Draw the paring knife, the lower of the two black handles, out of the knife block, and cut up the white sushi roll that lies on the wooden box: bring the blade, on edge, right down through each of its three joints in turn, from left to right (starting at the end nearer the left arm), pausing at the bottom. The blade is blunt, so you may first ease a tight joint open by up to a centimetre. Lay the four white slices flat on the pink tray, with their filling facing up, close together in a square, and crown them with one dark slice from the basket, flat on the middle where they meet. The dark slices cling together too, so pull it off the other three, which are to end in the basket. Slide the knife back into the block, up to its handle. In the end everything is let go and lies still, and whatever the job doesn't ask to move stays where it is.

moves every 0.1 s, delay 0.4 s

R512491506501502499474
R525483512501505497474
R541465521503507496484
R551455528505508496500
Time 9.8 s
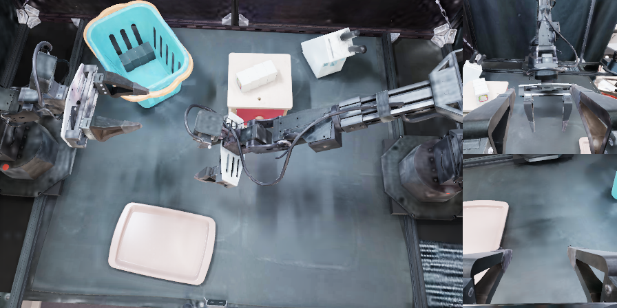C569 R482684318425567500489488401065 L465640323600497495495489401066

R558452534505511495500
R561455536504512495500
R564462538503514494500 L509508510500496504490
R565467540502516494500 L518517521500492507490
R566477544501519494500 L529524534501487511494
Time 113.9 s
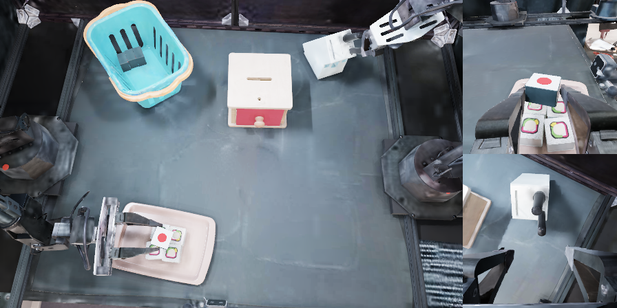C569 R581661375483594530408496461061 L466692275599512498498499400041

L500507498
L501505499
L501505499
L501506499
L501505499
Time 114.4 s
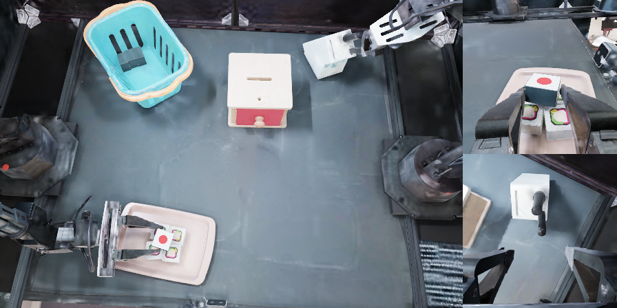C569 R581661375483594530408496461061 L465697275599511500500499400041

L501502499
L501499498
L501499498
L501499498
hold
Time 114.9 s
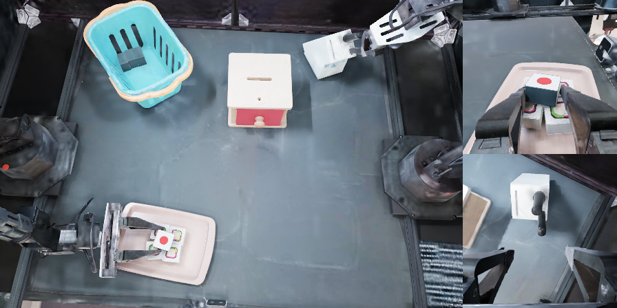C569 R581661375483594530408496461061 L465700275599511500500499400041

hold
hold
hold
hold
L500499500500500500518
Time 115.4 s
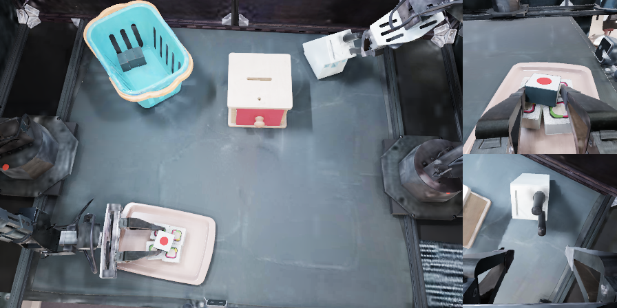C569 R581661375483594530408496461061 L465700275599511500500498400041

L500499500500500500518
L500499500500500500516
hold
hold
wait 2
L494491500
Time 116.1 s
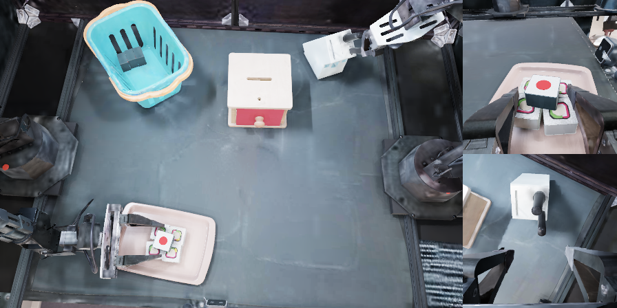C569 R581661375483594530408496461061 L465699275599511500501498400057

L488481500
L486470499500501507500
L487466500500501513500
L489462502499500519500
L489461502498500522500
L490466500497500519500
L492472499497500516500
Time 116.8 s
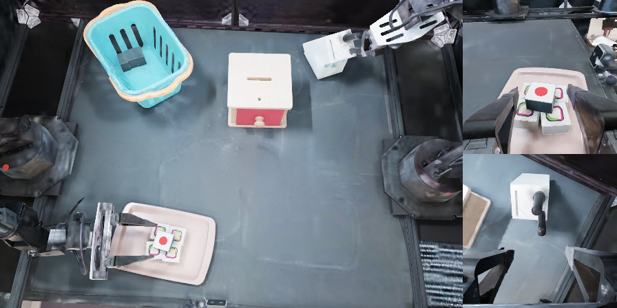C569 R581661375483594530408496461061 L462690274598517500500498400057

L497484499498499509500
L502492499498499504500
L503498499
L504498499
L505498499
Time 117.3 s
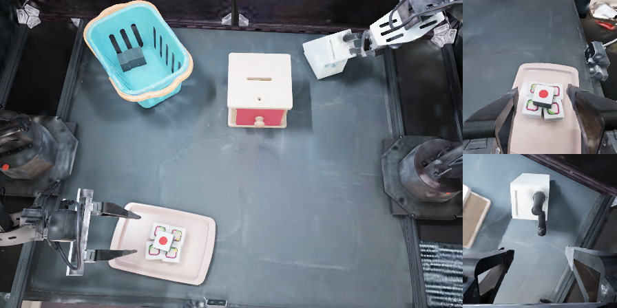C569 R581661375483594530408496461061 L456677275591542500500499400057

L505497498
L504498499
L502499499
hold
hold
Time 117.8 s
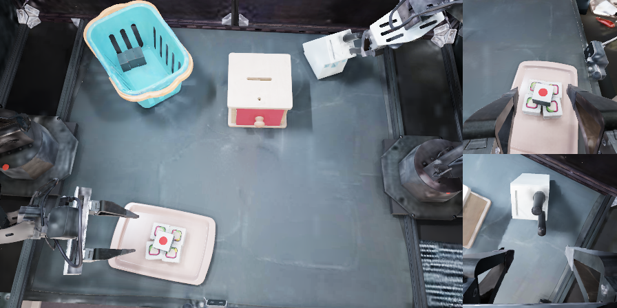C569 R581661375483594530408496461061 L456677275590544500501498400057

hold
hold
hold
hold
hold
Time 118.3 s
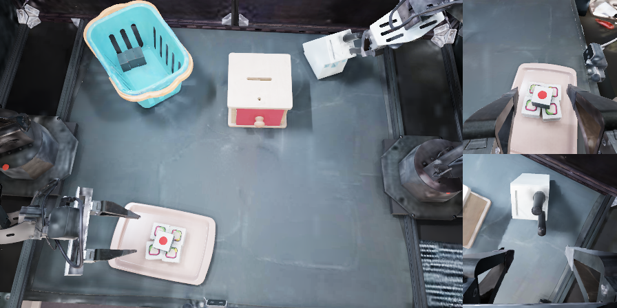C569 R581661375483594530408496461061 L457676275590543500501498400057

hold
hold
hold
hold
hold
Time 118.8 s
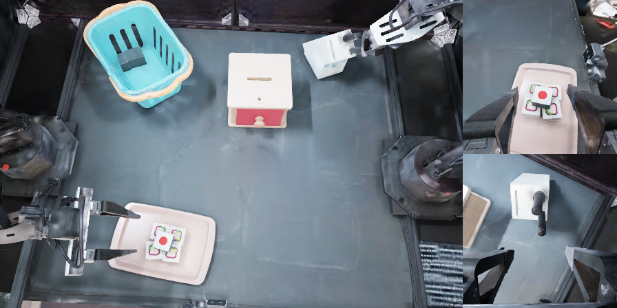C569 R581661375483594530408496461061 L457676275590543500501498400057

hold
hold
hold
hold
hold
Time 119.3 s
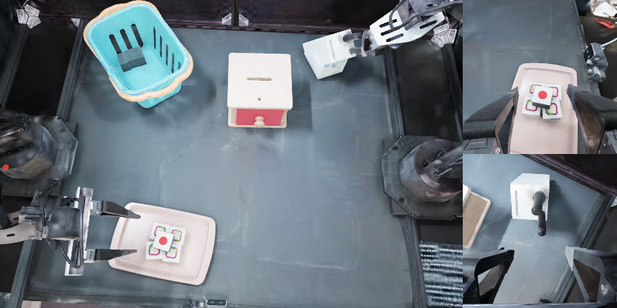C569 R581661375483594530408496461061 L457676275590543500501498400057

done
